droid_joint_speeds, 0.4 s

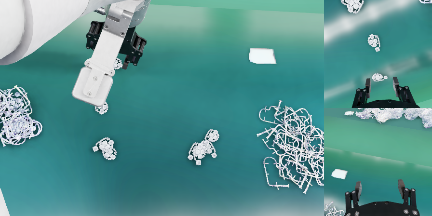R joints -5 13 24 -118 -16 54 52, 461 -326 145, 79 19 -58, 25 -97 3, 71. L joints -91 16 122 -63 32 -56 -36, 485 121 40, 0 1 -100, 34 94 1, 44. Camera 144 209 703, 34 -23 -91, -8 -97 21

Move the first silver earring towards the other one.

[0.00, 0.00, 0.00, 0.00, 0.00, 0.00, 0.00, 0.00, 0.04, -0.01, -0.05, 0.06, 0.04, -0.04, 0.01, 0.35]
